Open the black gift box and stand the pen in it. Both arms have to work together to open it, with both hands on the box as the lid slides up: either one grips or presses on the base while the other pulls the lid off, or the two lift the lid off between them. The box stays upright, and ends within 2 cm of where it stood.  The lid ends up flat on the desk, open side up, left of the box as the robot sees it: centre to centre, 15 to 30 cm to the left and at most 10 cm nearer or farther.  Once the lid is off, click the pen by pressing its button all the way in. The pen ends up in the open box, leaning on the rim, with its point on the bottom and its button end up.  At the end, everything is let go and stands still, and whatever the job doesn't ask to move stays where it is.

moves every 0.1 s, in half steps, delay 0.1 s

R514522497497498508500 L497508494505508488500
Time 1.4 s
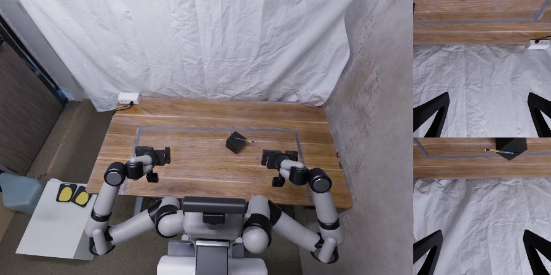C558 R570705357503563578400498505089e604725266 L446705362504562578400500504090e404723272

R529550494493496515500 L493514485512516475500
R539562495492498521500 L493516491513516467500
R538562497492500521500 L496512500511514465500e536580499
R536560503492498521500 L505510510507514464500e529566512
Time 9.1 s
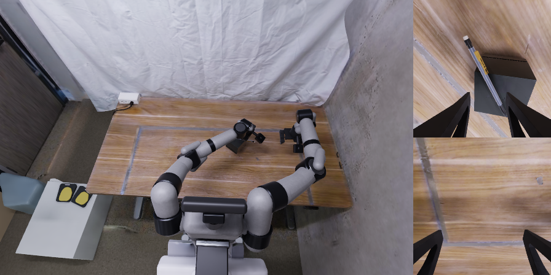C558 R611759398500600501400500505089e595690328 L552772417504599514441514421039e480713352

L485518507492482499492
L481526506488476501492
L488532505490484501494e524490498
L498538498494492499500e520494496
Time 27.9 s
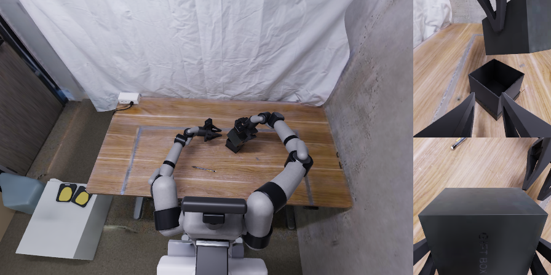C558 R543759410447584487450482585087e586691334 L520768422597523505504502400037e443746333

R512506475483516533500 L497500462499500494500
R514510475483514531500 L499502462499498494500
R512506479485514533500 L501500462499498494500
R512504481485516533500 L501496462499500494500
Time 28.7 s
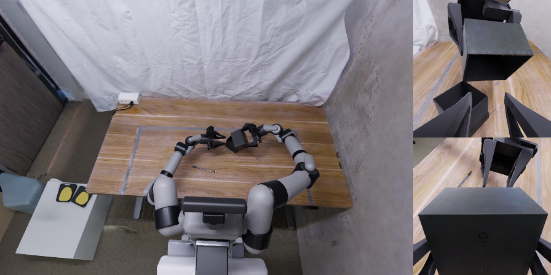C558 R545758404412547490480484597087e594703327 L526762403599511499498502400037e437753322

R510504479485514533500 L499498466499500494500
R510504479485514533500 L501494464499500494500
R510504479485512531500 L503496464499500494500
R510504481488512527500 L503498468
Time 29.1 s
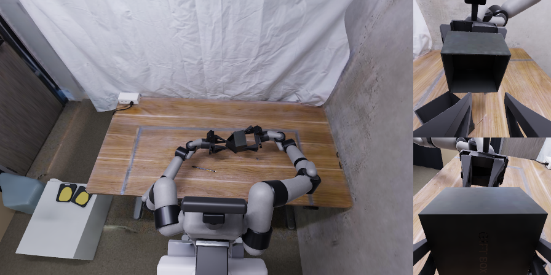C558 R546758401403524496493491599087e597708323 L528759395600505496496502400037e436755316

R507502487492508519500e514526477 L498502480498496498500
R507502489495506516500e512522481 L497502486498498498500
R507504489493506515500 L495506490
R505506484491504513500 L497504490500498498500
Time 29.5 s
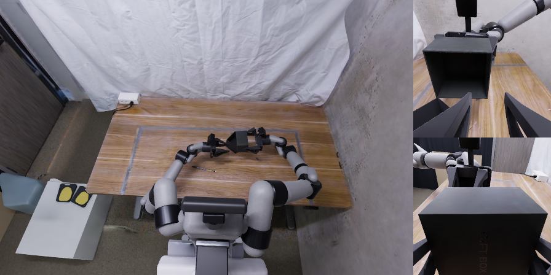C558 R547756400401511502501493600087e599712320 L529757390600502494494501400037e435756313

R503508484493504509500 L497504494
R503506488495502508500 L497506494
R503506490496502506500 L496504498
R503506492496502506500 L494504499500496500500
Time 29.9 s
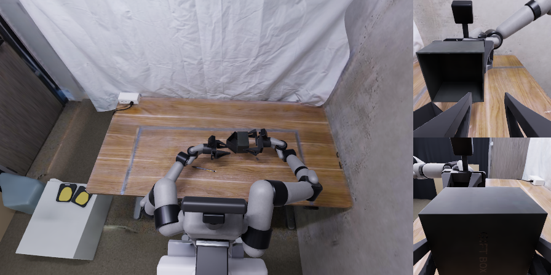C558 R547757399400505504503497600087e599713319 L530756387600501494494502400037e434757311

R503504492495504508500 L494506498
R503506490495504508500 L494506498498496500500
R503508490 L494506503
R503506492 L493508507
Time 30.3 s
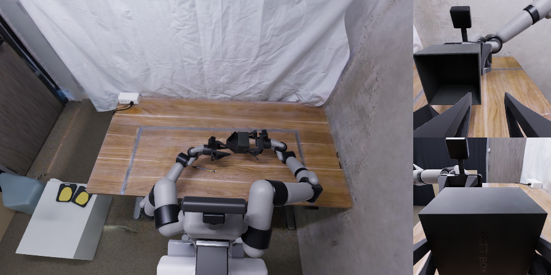C558 R547757398400501505505499600087e600714318 L530756386600499494494501400037e434757310

R502504494 L493508507
R502504494 L493508507
R500504496 L493508507
R500504498 L494508505
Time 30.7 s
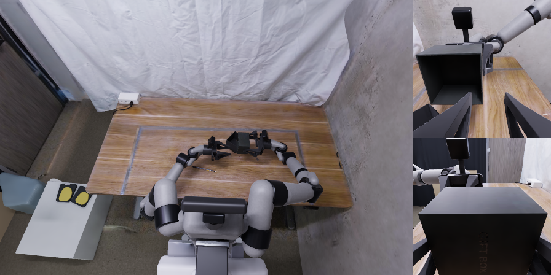C558 R548757397400501505505500600087e600714318 L530756386600499494494501400037e434757310

L496506504
L496504504
L496502504
L498500504
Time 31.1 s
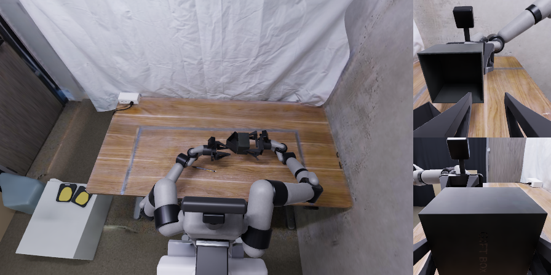C558 R548757397400501505505500600087e600714318 L529757386600500495495501400037e434757310

hold
hold
L514500501500500500496
L530500503
L546498502500502498488
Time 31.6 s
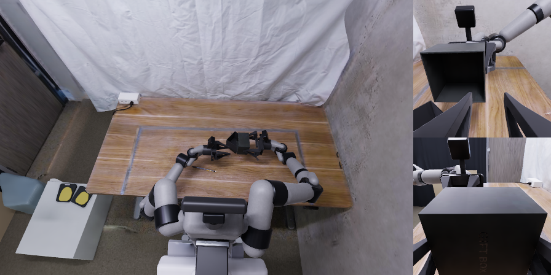C558 R548757397400501505505500600087e600714318 L531758387600500496496501400033e435758311

L548494502500502498491
L540492507502502500495
L532494505
L526496502
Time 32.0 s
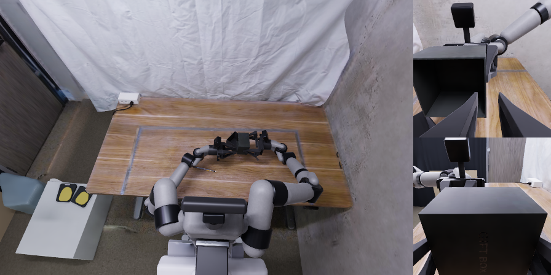C558 R548757397400501505505500600087e600714318 L538758387600499495495501400023e439759313

L522496500
L520498500
L520496500
L518496500
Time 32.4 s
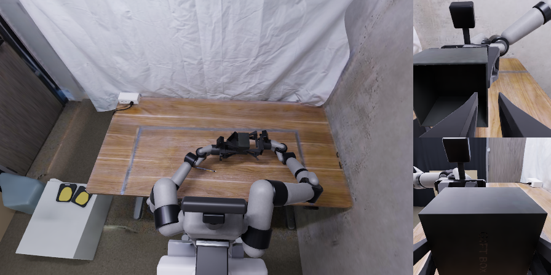C558 R548757397400501505505500600087e600714318 L541757387600499495495500400023e441759314

L516496499
L516498499
L514498499500500500494
L510498501500500500494
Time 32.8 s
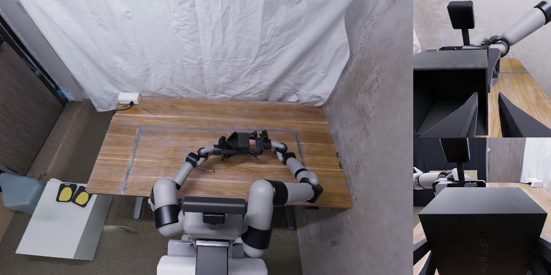C558 R548757397400501505505500600087e600714318 L544757387600499495495501400021e442759314

L506498501500502500489
L504498498500502500491
L504496498502502500492
L504496496502502500495
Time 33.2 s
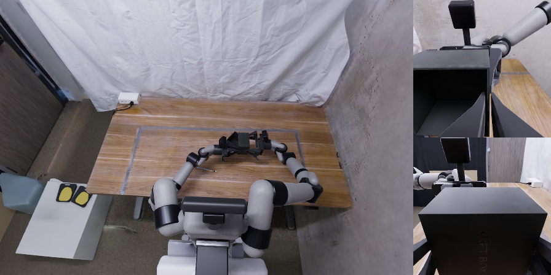C558 R548757397400501506506500600087e600714318 L544758387600499496496500400002e442759315

L504496496
L504498498
L504498498
L502498498500500500504
hold
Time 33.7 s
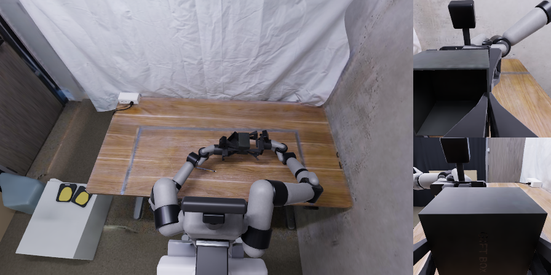C558 R548757397400501506506500600087e600714317 L544757387600499495495501400002e443759315

hold
hold
hold
R498500500500500500514
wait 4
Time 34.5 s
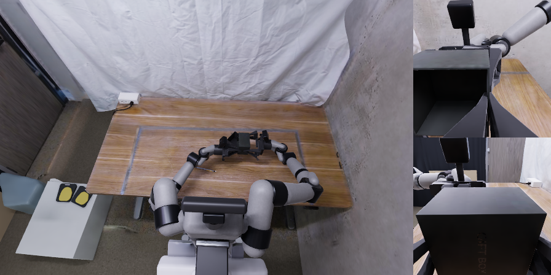C558 R548757397400501506506500600089e600714317 L544757387600500495495501400002e442759315

hold
R508500499 L496500500
R514500499 L490500501
R530500497 L480498502
R548502498 L469502505
R548492504501498494494 L457506510501500508500
R542486508501498488494 L453512510501500514500
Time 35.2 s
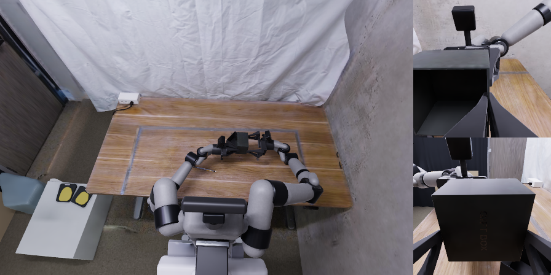C558 R554758397400501504504500600087e600713318 L540757387600501495495501400002e439758315

R523470514502494478488 L448518516500500526500
R512456523503492468488 L444518521501500534500
R504446528505490464488e508446505 L442514525505500539500
R500446526505490464488e504450504 L440518525505500541500
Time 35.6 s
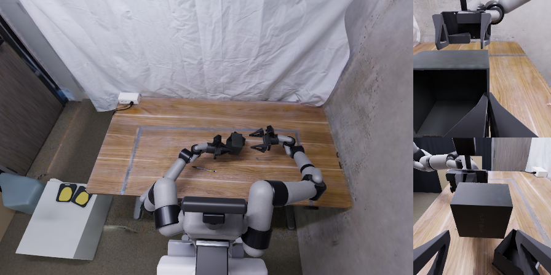C558 R556751400402520498498499600069e601706319 L531761390598521495495500400002e432752317

R498448526503492466488 L440520525505500541500
R500450526503492466488 L440520525505500541500
R498448526505490466488 L440518525505500541500
R494450524503490468488 L442518523503500540500
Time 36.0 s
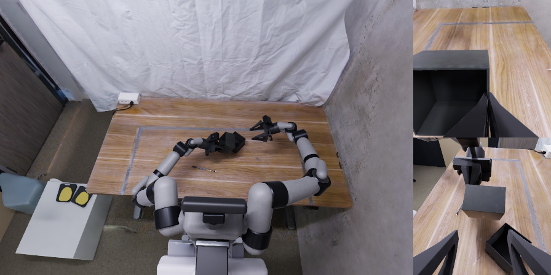C558 R556742405410542494492498600049e600697321 L520766394588547495495500400002e425743322

R493464515500492476488 L442518523503500540500
R499476510501496484488 L440516523503500540500
R502494502499498492488 L440516525503500540500
R504504498498498496488 L440516525505500541500e492458521
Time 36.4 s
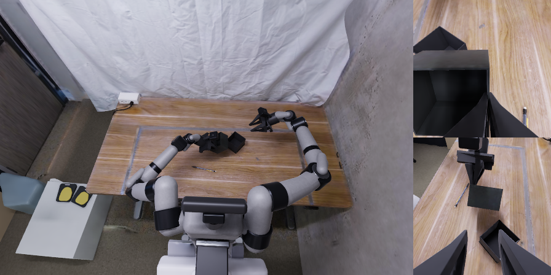C558 R555735408416553491488498599029e598691323 L510770397572570496494500400002e421733327

R502506498498500498488 L444520523503498540500e498462522
R502504498498500500488 L452522520503498538500
R504502498498500500489 L460522517503500538500
R504500500500500500492 L464520519503498540500
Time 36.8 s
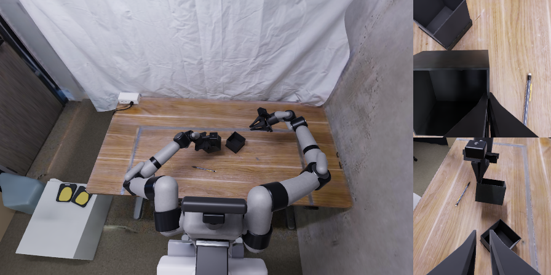C558 R555736407416553490488499599009e598691323 L501776400549587497494500400002e421726332

R502500500500500500494 L468518517503498538500
L477516516503500536500
L474518518503500538500
L474518518503500538500
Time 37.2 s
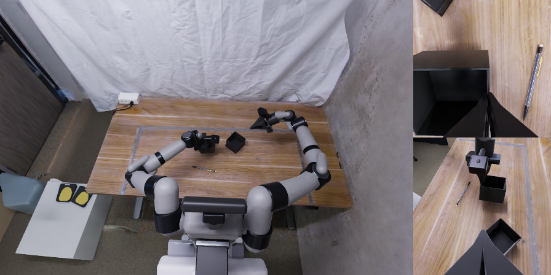C558 R555736407416553491488499599000e598691323 L495782401523597498494499400002e425719338

L478516518505500535500
L481514516503498530500
L489508511502498518500
L495508510501500508500
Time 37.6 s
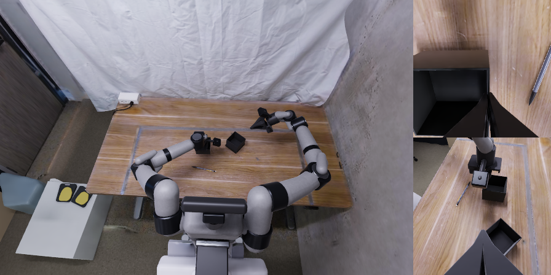C558 R555736407416553490488499599000e598691323 L491786402503600499494499400002e431715342

L495512510
L493516507502498504500
L498514504
L498512504
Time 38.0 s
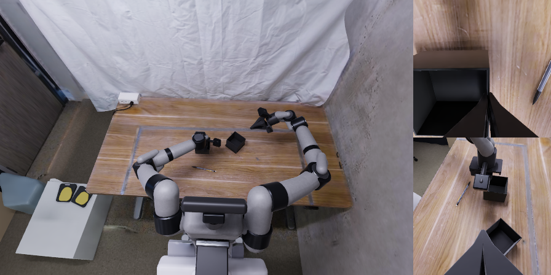C558 R555736407416553490488499599000e598691323 L491788403501600500494500400002e432716343

L496514506
Re496490504 L496518506
Re494490503 L498512506
L500508504
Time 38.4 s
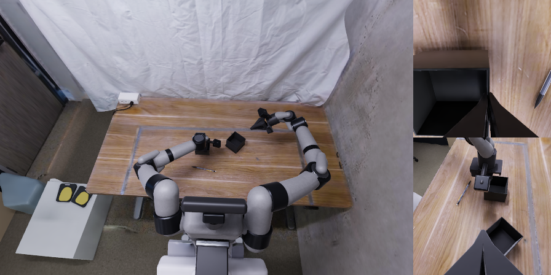C558 R555738407416554489488501599000e598691323 L490790403501600500495500400002e433717343

R498492504 L499506506
R498494502 L499506506
L499504506
L498502506
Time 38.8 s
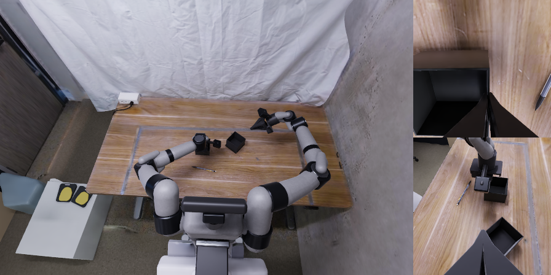C558 R555736407416553490488500599000e598690323 L491791403501600500495500400002e433717343

L498502506
R500504498 L498502504
hold
hold
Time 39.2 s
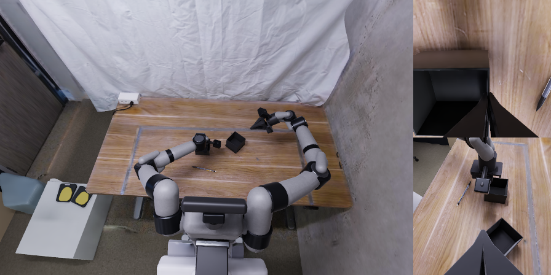C558 R555737407416553490488500599000e598690323 L490791404501600500495500400002e433717343

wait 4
L500500500500500500526
L500500500500500500526
L500500500500500500518
hold
hold
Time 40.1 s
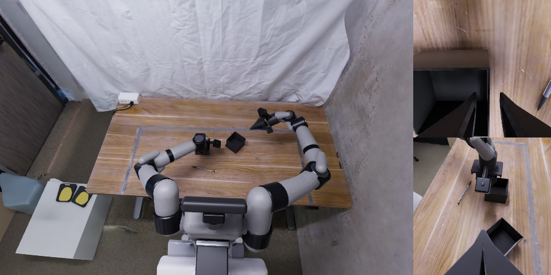C558 R555737407416553490488500599000e598690323 L490791404500600501495501400026e433717343

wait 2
L500490500
L500482500
L501466488498504502512
L504452478498508500512
L504464454500514502507
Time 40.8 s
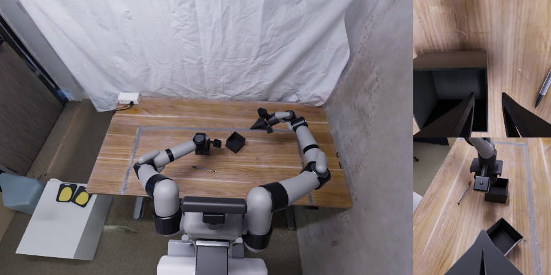C558 R555737407416553490488500599000e598690323 L492786403501600501491501400037e431715342

L502486432498518502500
L499498438496514502500
L497508446498510502500
L500514448500510502500
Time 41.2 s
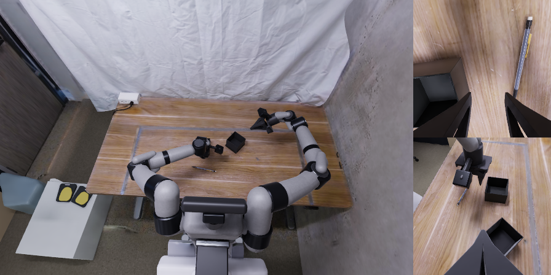C558 R555737407416553490488500599000e598690323 L493784392501600501481501402038e427712340

L503518444498512502500
L496510472
L496514482
L498518480
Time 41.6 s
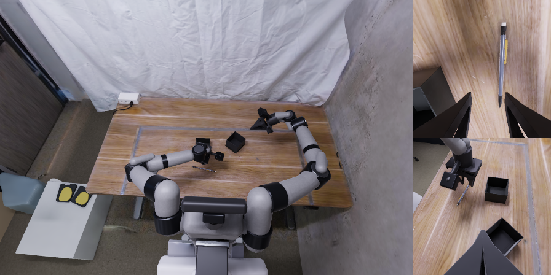C558 R555737407416553490488500599000e598690323 L494786385500600501476501403038e425712338

L500522472
L500518476
L497512484
L497510486
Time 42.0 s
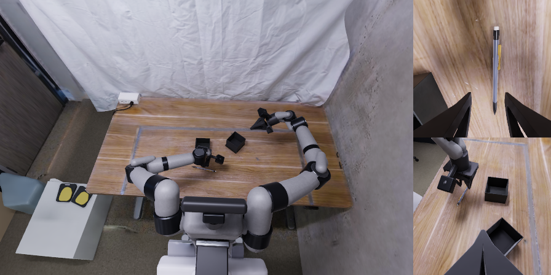C558 R555737407416553490488500599000e598690323 L494790382500600500476500403038e425714337

L497512486
L497512486
L499512484
L499510488
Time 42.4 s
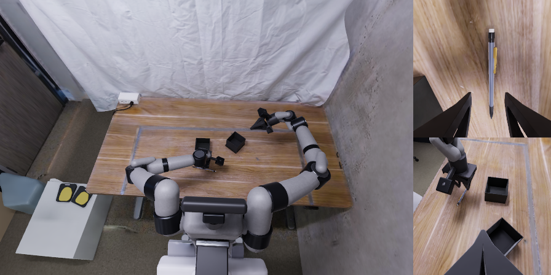C558 R555737407416553490488500599000e598690323 L494792380500600500476500403038e425715337

L499506492
L499502494
L499502494
L499500494
L498500496
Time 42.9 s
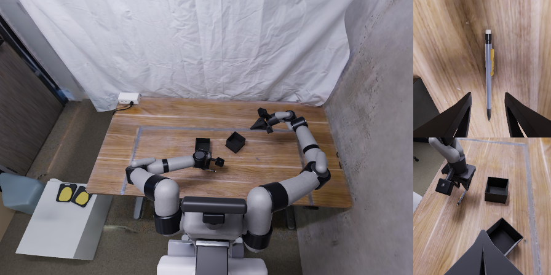C558 R555737407416553490488500599000e598690323 L494792379500600500476500403038e425715337

hold
hold
hold
hold
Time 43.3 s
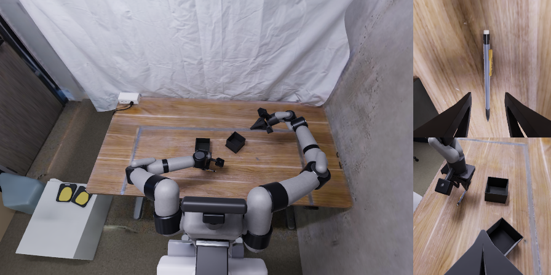C558 R555737407416553490488500599000e598690323 L494792379500600500476500403038e425716337

hold
L500510500500500500495
L500520502500498500495
L500532500500498498492
L500540500500498498492
L504534500498500500492
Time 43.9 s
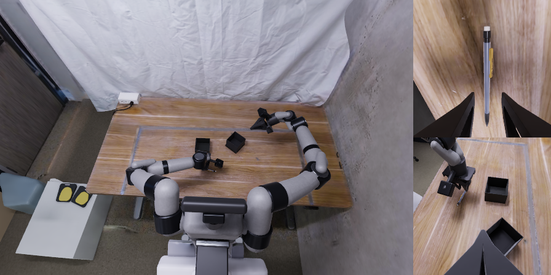C558 R555737407416553490488500599000e598690323 L493798379500600500478500402026e425718336

L506524502
L508514503
L508510501
L506506502500502498495
